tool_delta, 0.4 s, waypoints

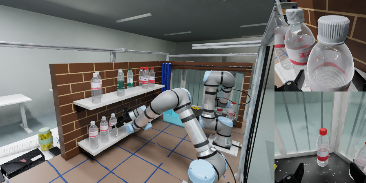R 967 485 1682, 66 42 62, 68 1 -73, 88. L -211 551 1122, -91 42 -7, -7 0 100, 88. Camera 774, 0 22 97, 100 0 0

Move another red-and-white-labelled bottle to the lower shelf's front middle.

R500500500500500500500 L500501501500500500496
